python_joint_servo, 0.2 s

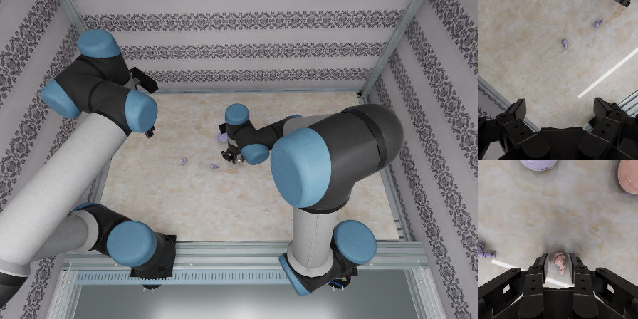R joints -155 -73 124 -142 -90 4, 369 14 26, 0 0 -100, 36 -93 0, 27. L joints -204 -116 116 -88 -89 17, 328 311 306, -2 2 -100, -66 -75 0, 85. Camera -155 -2 951, 49 1 -87, 0 -100 -2
right.servo_j([-2.707, -1.275, 2.170, -2.472, -1.571, 0.074])
right.gripper.move(0.027)
left.servo_j([-3.565, -2.026, 2.022, -1.538, -1.559, 0.303])
left.gripper.move(0.085)

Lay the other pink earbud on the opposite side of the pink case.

right.servo_j([-2.710, -1.275, 2.172, -2.466, -1.568, 0.071])
right.gripper.move(0.000)
